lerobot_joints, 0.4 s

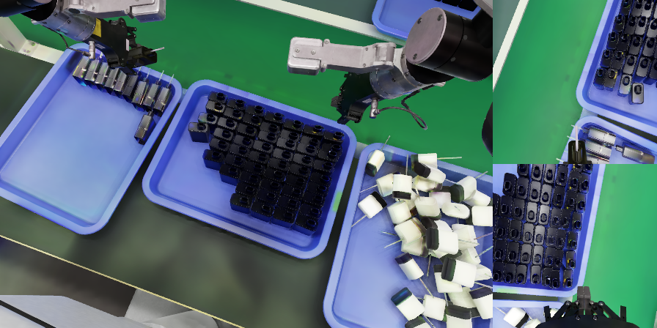R joints 113 42 -121 -83 41 17 57, 513 -162 207, 18 32 -93, 96 15 24, 0. L joints -55 52 46 -97 8 51 -75, 507 230 177, 36 -24 -90, -90 -34 -27, 23. Camera 156 -113 763, 33 11 -94, 32 -95 0
{"right_j1.pos": 113.3, "right_j2.pos": 42.3, "right_j3.pos": -120.9, "right_j4.pos": -83.4, "right_j5.pos": 41.0, "right_j6.pos": 16.5, "right_j7.pos": 56.9, "right_grip.pos": 0, "left_j1.pos": -54.8, "left_j2.pos": 51.9, "left_j3.pos": 46.3, "left_j4.pos": -97.0, "left_j5.pos": 8.0, "left_j6.pos": 51.3, "left_j7.pos": -74.6, "left_grip.pos": 32}

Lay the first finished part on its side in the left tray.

{"right_j1.pos": 113.3, "right_j2.pos": 42.3, "right_j3.pos": -120.9, "right_j4.pos": -83.4, "right_j5.pos": 41.0, "right_j6.pos": 16.5, "right_j7.pos": 56.9, "right_grip.pos": 0, "left_j1.pos": -57.1, "left_j2.pos": 56.9, "left_j3.pos": 47.9, "left_j4.pos": -96.2, "left_j5.pos": -2.4, "left_j6.pos": 61.7, "left_j7.pos": -74.4, "left_grip.pos": 0}
